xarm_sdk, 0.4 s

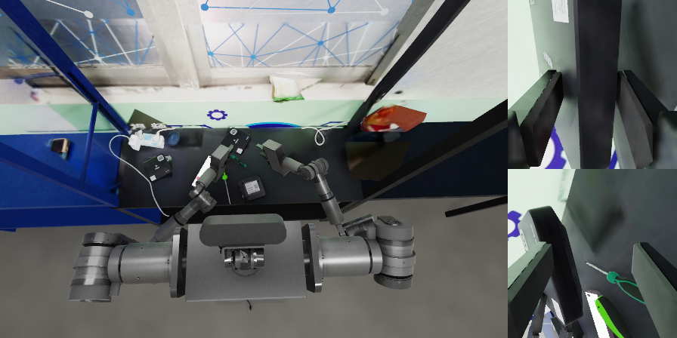R 491 -70 99, 59 57 -57, -48 -32 -82, 41. L 498 69 95, 78 -44 -45, -40 22 -89, 27. Camera -10 -11 1280, 33 -2 -95, -3 -100 1
right.set_servo_cartesian([490.8, -70.1, 98.9, -125.0, 4.9, -49.2])
right.set_gripper_position(431)
left.set_servo_cartesian([497.7, 68.6, 95.3, -117.0, -0.3, -119.2])
left.set_gripper_position(289)

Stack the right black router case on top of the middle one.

right.set_servo_cartesian([482.4, -40.2, 96.5, -137.7, 14.6, -69.9])
right.set_gripper_position(426)
left.set_servo_cartesian([454.2, 173.6, 105.3, -119.6, -1.6, -93.6])
left.set_gripper_position(166)
